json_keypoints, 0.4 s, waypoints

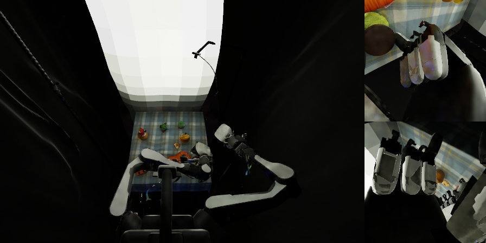R 430 -341 98, 0 0 -100, -88 -47 0, 55, tips 40 115 72, 44 38 85, 26 79 3, 39 82 -12, 57 74 -22. L 340 -164 26, -1 -1 -100, 99 -17 -1, 43, tips 22 -106 82, 23 -42 88, 19 -76 14, 35 -76 4, 52 -75 -7. Camera -110 -32 1122, 55 -4 -83, -4 -100 2
{"right": {"points": [429.7, -340.5, 217.6, 463.0, -323.1, 97.6, 397.1, -358.6, 97.5], "thumb": [39.9, 114.8, 72.1], "index": [44.2, 37.9, 85.2], "middle": [25.9, 79.4, 3.5], "ring": [39.2, 81.9, -12.1], "little": [56.6, 73.7, -21.7]}, "left": {"points": [341.1, -163.3, 146.2, 371.2, -169.5, 26.0, 309.4, -158.8, 26.4], "thumb": [22.2, -106.3, 81.7], "index": [23.3, -41.9, 87.5], "middle": [18.7, -76.0, 14.3], "ring": [35.2, -75.5, 3.7], "little": [51.8, -74.9, -6.9]}}

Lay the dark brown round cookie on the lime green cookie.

{"right": {"points": [429.6, -340.5, 217.6, 465.4, -321.7, 97.7, 394.7, -359.8, 97.5], "thumb": [39.9, 114.6, 72.0], "index": [44.2, 38.1, 85.2]}, "left": {"points": [343.0, -159.5, 134.9, 364.5, -163.4, 14.7, 319.7, -156.0, 15.1], "thumb": [22.2, -106.4, 81.7], "index": [23.3, -41.8, 87.5]}}
